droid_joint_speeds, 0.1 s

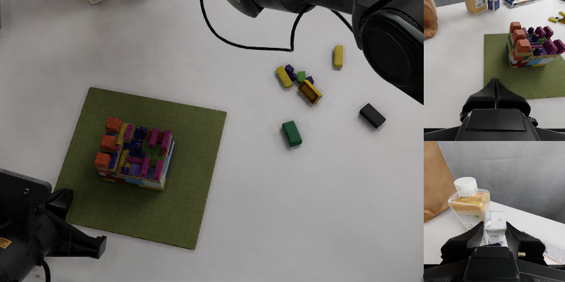R joints 37 134 -86 -16 -13 13, 570 -59 88, 79 38 -48, 43 -90 0, 42. L joints -32 103 -15 1 -43 2, 271 132 13, 62 -39 -68, -54 -84 0, 0. Camera 8 -3 688, 39 -9 -92, -27 -96 -2

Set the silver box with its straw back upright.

[-0.12, -0.17, 0.33, -0.94, -0.24, 0.68, 0.62, -0.02, -0.01, 0.02, -0.02, -0.01, 0.00, 1.00]
